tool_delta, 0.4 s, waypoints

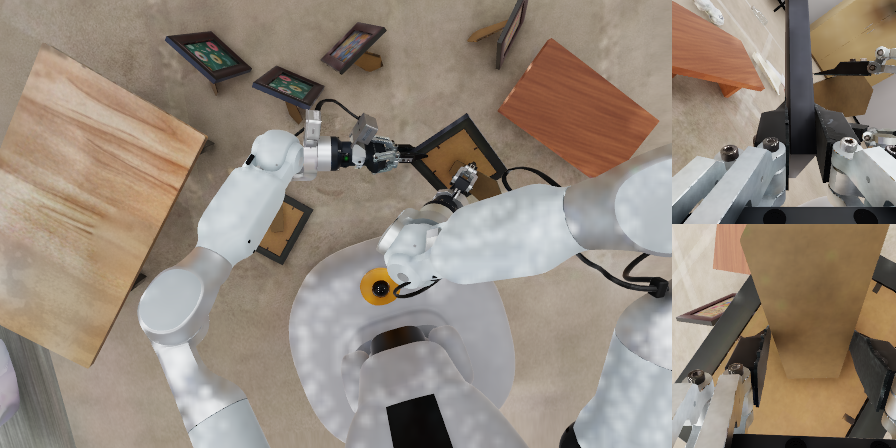R 260 836 -76, 48 80 36, -32 54 -78, 48. L 168 835 -34, 99 10 0, 8 -81 -58, 13. Camera 1162, -1 98 -21, 100 1 0

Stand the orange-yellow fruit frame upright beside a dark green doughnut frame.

R499501499499500500530 L499499501500500500487
